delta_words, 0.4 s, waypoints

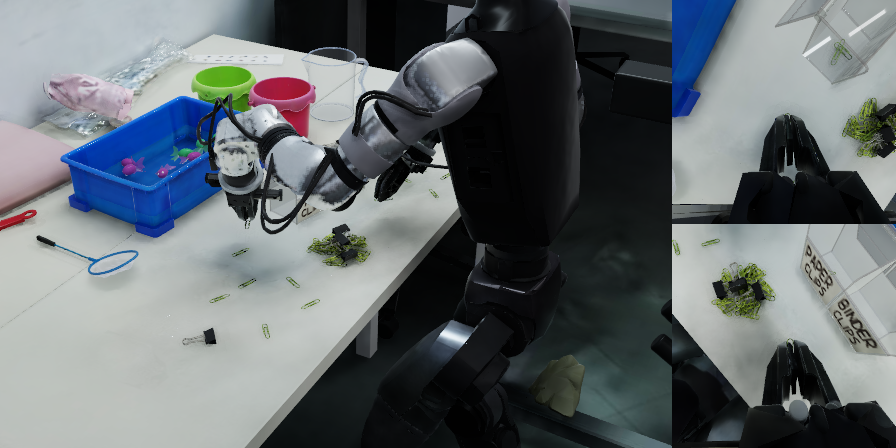R 70 715 1260, -56 80 -20, -32 1 95, 6. L -132 714 1196, 2 91 42, 100 -1 -4, 5. Camera 759, 0 52 85, 100 0 0

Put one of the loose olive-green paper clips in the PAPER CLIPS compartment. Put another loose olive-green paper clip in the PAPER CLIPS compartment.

R left 103 up 50 away 43 tipnear 6 ccw 23 tipleft 11 close 6 L right 58 up 48 away 68 tipaway 13 cw 19 tipright 2 close 5
